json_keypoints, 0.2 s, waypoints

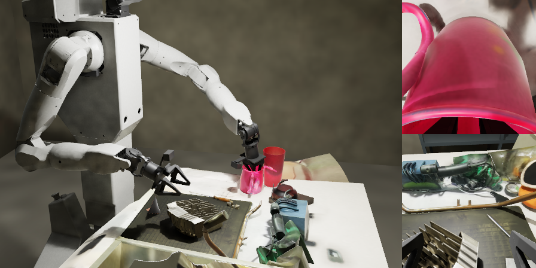R 447 -247 199, 93 0 -36, 0 -100 1, 89. L 601 217 74, 13 16 -98, -81 59 -1, 20. Camera 997 -1600 931, -31 88 -34, 94 34 0
{"right": {"points": [335.2, -246.3, 242.2, 447.1, -192.4, 198.2, 446.9, -301.4, 199.2]}, "left": {"points": [584.9, 197.2, 191.1, 584.5, 228.5, 73.5, 617.1, 204.7, 74.0]}}

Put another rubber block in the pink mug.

{"right": {"points": [336.2, -245.4, 244.0, 448.1, -191.5, 200.0, 447.9, -300.4, 201.0]}, "left": {"points": [584.6, 197.2, 191.1, 584.6, 228.4, 73.5, 616.9, 204.7, 74.0]}}
